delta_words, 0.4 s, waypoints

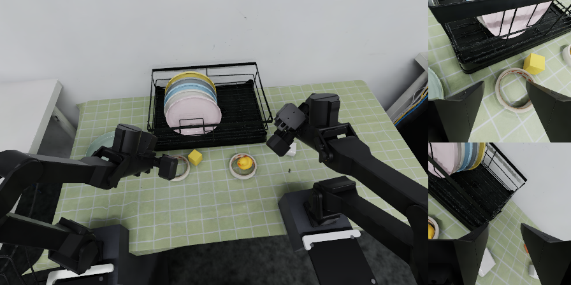R 206 544 435, -23 55 80, 67 -51 54, 46. L -170 640 357, 36 74 56, 91 -14 -40, 59. Camera 711, -1 84 54, 100 1 0

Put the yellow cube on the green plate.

R right 90 down 37 away 17 tipnear 11 cw 14 tipleft 8 open 9 L right 66 down 7 near 1 tipaway 7 cw 14 tipleft 4 open 1
